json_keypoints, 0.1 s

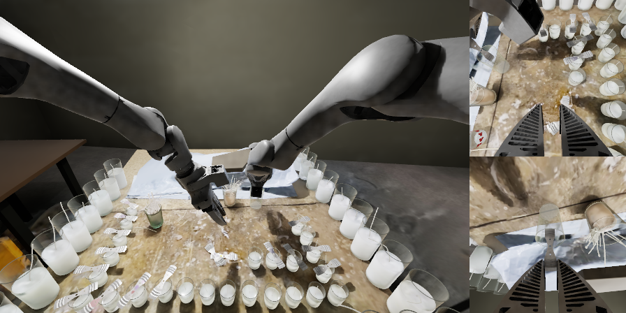R 740 -91 162, 69 -12 -71, 17 98 1, 22. L 517 60 158, 8 -40 -91, -99 -10 -5, 32. Base. Camera 47 25 678, 87 -1 -50, -1 -100 1
{"right": {"points": [656.8, -76.6, 247.3, 736.5, -111.6, 162.0, 743.8, -70.0, 162.3]}, "left": {"points": [507.2, 107.7, 267.3, 491.4, 57.2, 156.5, 543.2, 62.4, 158.9]}, "base": [0.0, 0.0, 0.000]}

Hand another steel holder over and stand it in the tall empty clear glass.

{"right": {"points": [656.7, -77.2, 235.4, 736.4, -111.6, 150.1, 743.6, -71.2, 150.4]}, "left": {"points": [507.0, 107.5, 267.0, 490.9, 56.9, 156.2, 543.2, 62.2, 158.7]}}
